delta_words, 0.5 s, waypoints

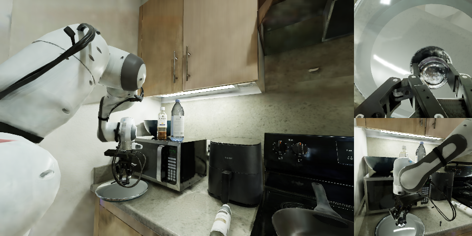R -288 312 806, -1 100 -2, -97 -1 26, 41. Camera 377, 0 -5 100, 100 -2 0

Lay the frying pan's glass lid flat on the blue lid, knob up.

R right 2 down 6 away 15 tipaway 1 cw 1 tipright 1 close 40
